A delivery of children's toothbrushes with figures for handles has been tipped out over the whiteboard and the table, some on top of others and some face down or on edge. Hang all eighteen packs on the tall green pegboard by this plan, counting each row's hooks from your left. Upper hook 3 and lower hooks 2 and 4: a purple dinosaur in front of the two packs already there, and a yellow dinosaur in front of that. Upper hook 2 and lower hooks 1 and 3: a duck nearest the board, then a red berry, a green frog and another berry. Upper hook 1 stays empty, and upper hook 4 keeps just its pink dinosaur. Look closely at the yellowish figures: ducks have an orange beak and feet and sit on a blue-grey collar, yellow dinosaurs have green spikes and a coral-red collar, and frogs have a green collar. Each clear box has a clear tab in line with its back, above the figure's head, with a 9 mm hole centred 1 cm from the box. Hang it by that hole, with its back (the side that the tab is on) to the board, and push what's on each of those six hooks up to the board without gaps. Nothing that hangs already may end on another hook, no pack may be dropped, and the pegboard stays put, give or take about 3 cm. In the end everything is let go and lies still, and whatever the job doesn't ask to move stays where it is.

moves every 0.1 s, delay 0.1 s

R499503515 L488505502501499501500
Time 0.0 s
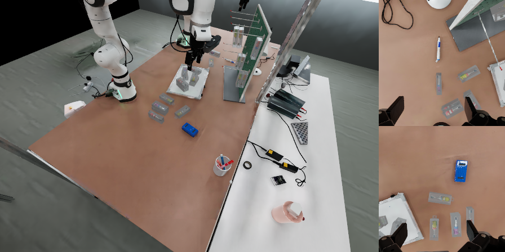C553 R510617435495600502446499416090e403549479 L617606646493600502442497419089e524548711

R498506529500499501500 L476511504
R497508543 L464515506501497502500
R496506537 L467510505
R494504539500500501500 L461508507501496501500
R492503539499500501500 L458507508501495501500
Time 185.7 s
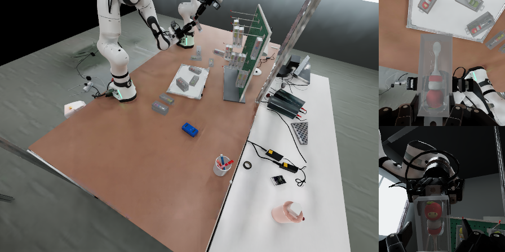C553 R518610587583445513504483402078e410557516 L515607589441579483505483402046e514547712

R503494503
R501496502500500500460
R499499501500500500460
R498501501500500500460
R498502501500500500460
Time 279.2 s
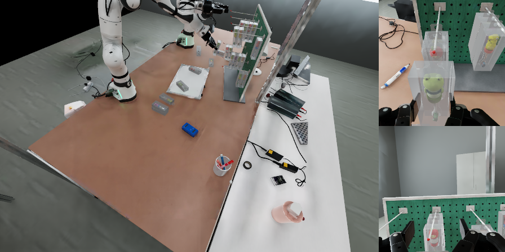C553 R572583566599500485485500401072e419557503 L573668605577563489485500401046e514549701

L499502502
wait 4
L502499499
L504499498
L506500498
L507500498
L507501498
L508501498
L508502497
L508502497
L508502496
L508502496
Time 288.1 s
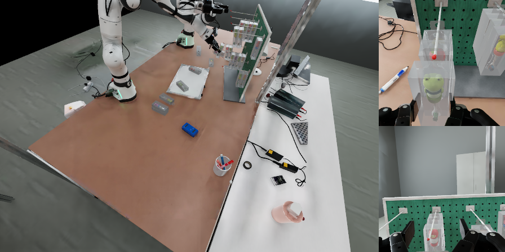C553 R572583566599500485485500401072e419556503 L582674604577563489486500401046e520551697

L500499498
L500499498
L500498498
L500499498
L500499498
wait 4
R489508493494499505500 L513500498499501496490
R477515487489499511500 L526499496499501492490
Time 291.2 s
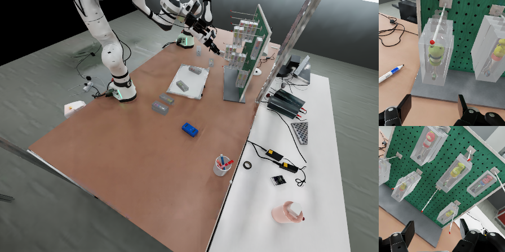C553 R538614539587547485519440423072e388547492 L580677602581558488494488401072e523553691

R473519475489491512500 L487498524493487515500
R476517479490492511500 L489498522494488514500
R474517477490492511500 L490498521493487514500
R473519476489491512500 L490499521493486515500
R476515480491491511500 L491498520494488513500
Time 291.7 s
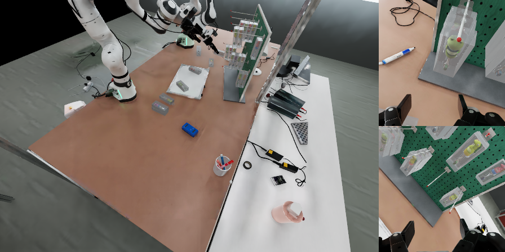C553 R529622530580558486536434434072e381547489 L577678605572569495512481403072e521552695

R474517479491490511500 L492498520494487514500
R472518479491489512500 L492498520494486514500
R475515483492490510500 L493497519495488513500
R474516482492489511500 L494497518495488513500
R472517480491487511500 L494498519494487513500
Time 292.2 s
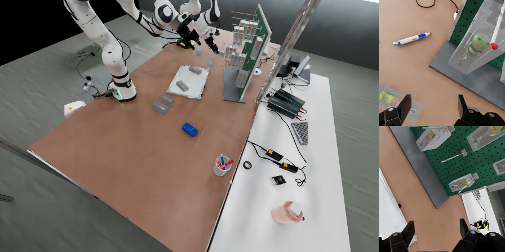C553 R520630520572567486553433448072e375547485 L575680609561579501532477408072e521551697

R476515483493488510500 L494497517495488511500
R474516480493488511500e483504477 L495497518494487511500
R473517479492487511500 L494497518493486512500
R476514482493488510500 L494497516494487511500
R473515479492488511500 L496497517493486511500
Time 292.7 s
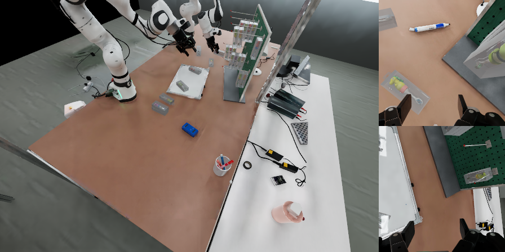C553 R511639512564576489568436464072e370548479 L573683613549587506551477417072e521551698

R471516477492487512500 L496497517492485511500
R474514479493489511500 L496497516493487509500
R473515477493487511500 L496497517492486509500
R472516476493486512500 L496498518492485510500
R475513479494487511500 L496497516492486509500
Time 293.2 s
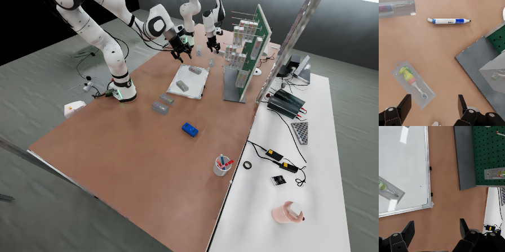C553 R502647503555583490581444481072e365550472 L573685616537593508568479430072e522550699

R473514477495487511500 L497497517492485508500
R472514476495486511500 L497498517491484508500
R475512479495487510500 L497497516491486507500
R474513477496486511500 L497498517491484507500
R472514476496484512500 L498499518491483508500
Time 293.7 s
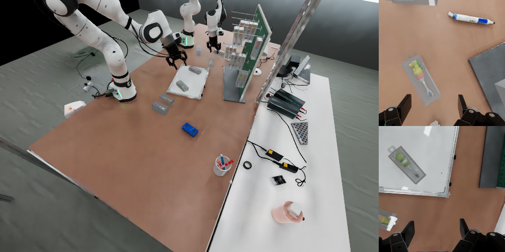C553 R493655493545589491589455499072e361553466 L572688620525596508582483445072e522550700

R476512479497486510500 L498498516491484507500
R475513477497485510500 L499499516491483507500
R473514476497484511500 L499500517491482507500
R476512478498486510500 L499499516492484507500
R475512477498485510500 L499502517493483507500
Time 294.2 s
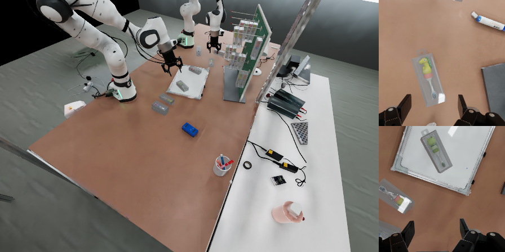C553 R483663484533594493593468518072e357556460 L571691624514599505593489465072e523550701

R475513475498484510500 L499504517494482508500
R477511477498485509500e486515480 L500503515494484507500
R477512474499484509500e485516481 L501513514495486507500
R476513471498483509500 L501524513496488506500
R479511474498484508500 L501527511496490506500
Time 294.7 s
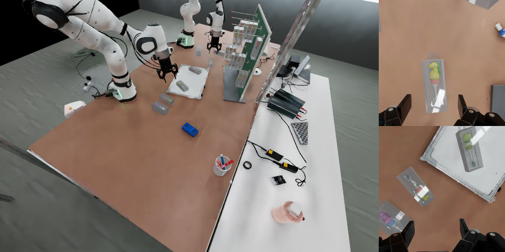C553 R474671476522598496591481536072e353559455 L571695629504600503599496484072e524550702

R478512471498484508500 L501522506496493504500
R477514469498483508500 L501514502497495503500
R480512470498485507500 L501505499497496502500
R479513468499484507500 L502499498497497501500
R477515465499482508500e489511490 L503496497497497500500
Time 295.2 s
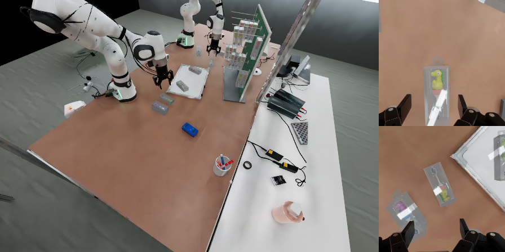C553 R465679468511599499584491554072e352562452 L570702632500600503599500488072e528552699

R480512467499485506500e489511491 L503496497497497500500
R480513467499485506500 L503497498497498500500
R483511469499485505500 L502497500
R484510470499485504500 L501498501
R488506473498489503500 L499498502
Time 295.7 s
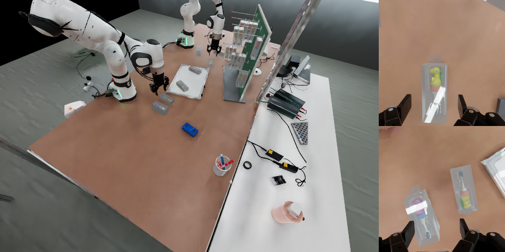C553 R457687460502600501571497570072e351564449 L571701630500600500600500492072e528552699

R491506475498490502500 L498498502
R493505477498491501500e493507496 L498498502
R493505478498492501500e493507496 L498498502
R494505480498493500500 L499498502
R496504482498494500500 L499498502
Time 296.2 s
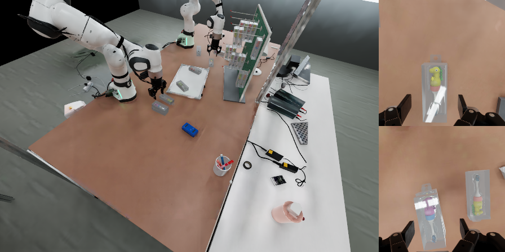C553 R453691456500600502562499578072e350565448 L571701630500600500600500491072e528552699

R497503484498494500500 L500498502
R498503485498494499500 L500498502
R499502485499494499500e493507496
R500501486499496499500e494506496
R502498488
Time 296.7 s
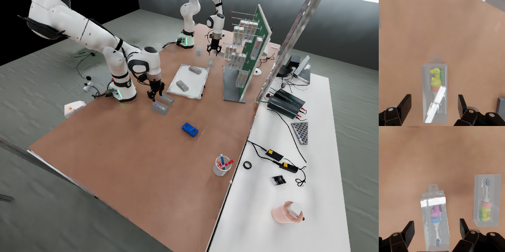C553 R450694453498600501557500582072e349566447 L571701631500600500600500491072e528552700

R504496490
R505495490
R505495490
R505495490
R505495490
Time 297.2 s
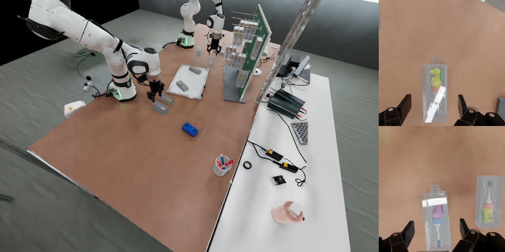C553 R450694453498600501555500583072e349566446 L571701631500600500600500491072e527551700

R504495491
R502496492
R500498494
R498500496
R497500498
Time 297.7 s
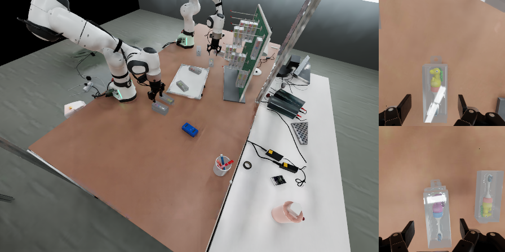C553 R452693451500600501555499583072e348567446 L571701631500600500600500491072e527551700

R498501499
hold
hold
hold
R498513501500498500500
R498513501
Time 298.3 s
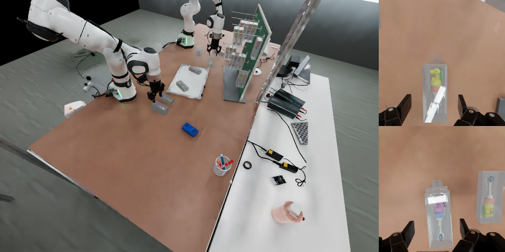C553 R451693450500600500555500583072e348567446 L571701631500600500600500491072e527551700

R498512503
R501508505
R502505506
R503505506
R502505506
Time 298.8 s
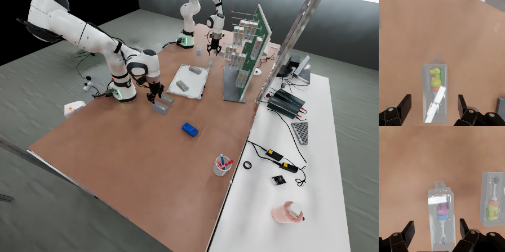C553 R450695450500600501554500584072e348568445 L571701631500600500600500491072e527551700

R501505504
R499505502
R499504499
R499502498
hold
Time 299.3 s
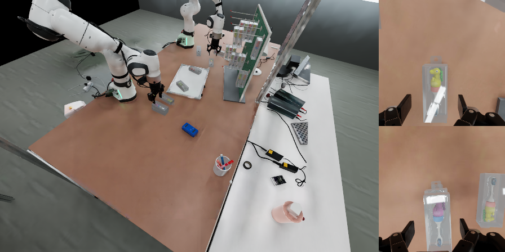C553 R451696451500600501553499585072e350567445 L571701631500600500600500491072e527551700

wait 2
R502498500
R502498500
R501498500
R501498500
R501498500
